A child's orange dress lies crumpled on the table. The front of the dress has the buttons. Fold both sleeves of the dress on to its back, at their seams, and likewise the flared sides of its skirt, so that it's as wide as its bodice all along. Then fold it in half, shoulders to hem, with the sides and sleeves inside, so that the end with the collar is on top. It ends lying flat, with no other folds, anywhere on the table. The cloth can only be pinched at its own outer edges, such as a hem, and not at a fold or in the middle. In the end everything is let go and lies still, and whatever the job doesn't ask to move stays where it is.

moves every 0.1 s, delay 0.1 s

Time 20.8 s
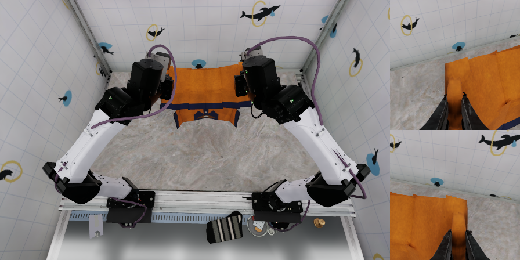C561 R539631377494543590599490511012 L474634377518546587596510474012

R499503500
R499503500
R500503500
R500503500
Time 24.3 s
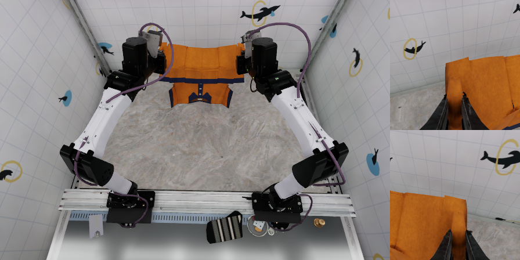C561 R543640415485531594598493518012 L468638416527532591595504470012

R489490555522490506490 L524507557518517495490
R490509524515495503490 L523527525512510499490
R492529489506501500490 L521549490504503504490
R494542472500505498490 L520563472498498506490
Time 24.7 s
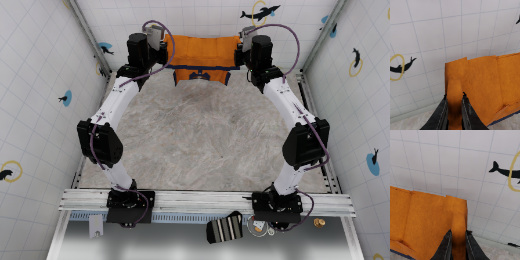C561 R541654429479526594597495524012 L469651430534527590593502464012

R497538456496509497490 L517558456494494508490
R503527450495512496490 L511546449494491508490
R508516442492513496490 L506536441490490508490
R511517434486514495490 L502536433484490509490
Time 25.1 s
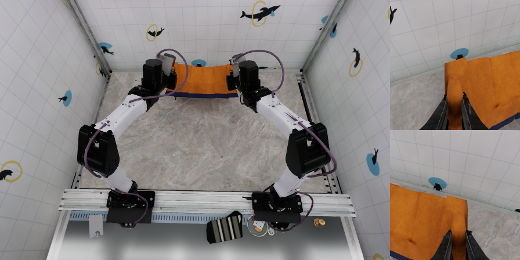C561 R537673413484541590597490522012 L474671414525541587595508469012

R513522426479513494490 L500540425477490509490
R514529422474513493490 L497548418471491511490
R517537419470513492490 L494556415467491512490
R519542416468512491490 L492561412464491513490
